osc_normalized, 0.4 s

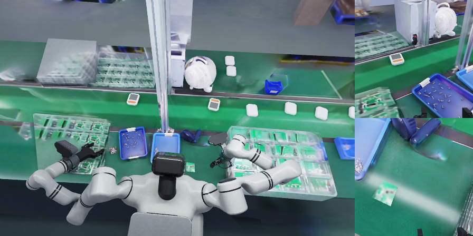R 239 -249 138, 11 7 -99, 44 -90 -1, 60. L 240 404 215, 74 -35 -58, -43 -90 0, 62. Camera -197 -40 1251, 54 3 -84, 8 -100 2

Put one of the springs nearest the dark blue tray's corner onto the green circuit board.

[-0.058, -0.333, 0.237, 0.013, -0.048, 0.250, -0.93, 0.000, 0.000, 0.000, 0.000, 0.000, 0.000, -1.00]
